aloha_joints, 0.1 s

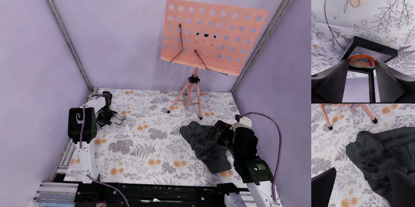R joints 7 37 45 -35 7 23, 252 -277 250, 91 -1 -42, -15 -94 -30, 84. L joints -2 128 96 -58 -8 108, 441 392 21, 5 14 -99, -97 25 -1, 42. Camera -105 18 875, 64 2 -77, 4 -100 1
[-0.035, 2.236, 1.680, -1.005, -0.135, 1.883, 0.50, 0.121, 0.652, 0.783, -0.615, 0.131, 0.408, 1.00]

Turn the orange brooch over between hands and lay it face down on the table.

[-0.050, 2.164, 1.698, -1.145, 0.066, 1.840, 0.00, 0.094, 0.703, 0.778, -0.578, -0.140, 0.466, 1.00]
